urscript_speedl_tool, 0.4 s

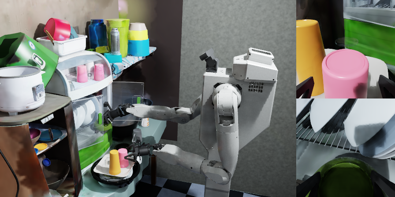R -336 817 1807, -89 43 14, 16 0 99, 70. L -145 950 1558, -99 9 -9, -9 0 100, 89. Base. Head -7 36. Camera 1116, 0 34 94, 100 0 0

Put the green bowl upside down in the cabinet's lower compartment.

speedl(in_tool([0.009, 0.026, 0.036, -0.02, -0.01, 0.01]), a=5) # right
rq_move(97) # right
speedl(in_tool([0.000, 0.001, 0.021, 0.00, 0.00, 0.00]), a=5) # left
rq_move(2) # left
set_base([0.000, 0.000, 0.000])
set_head([0.00, 0.00])
